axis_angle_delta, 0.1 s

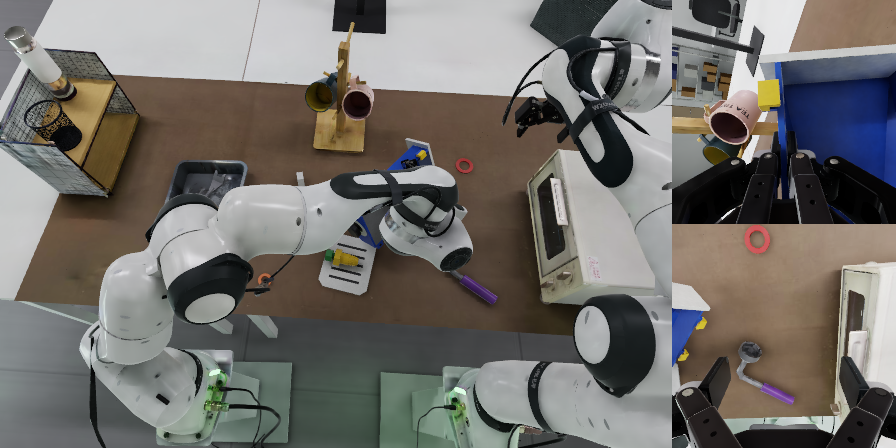R 534 -420 319, 2 4 -100, -9 -100 -4, 87. L 527 -146 185, 89 19 -41, -34 -32 -88, 7. Camera -40 12 1045, 41 1 -91, 6 -100 1

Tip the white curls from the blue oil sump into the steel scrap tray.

left position: -0.9 3.8 4.8; rotation: -0.88 0.34 0.34 6.8; gripper: 0.0
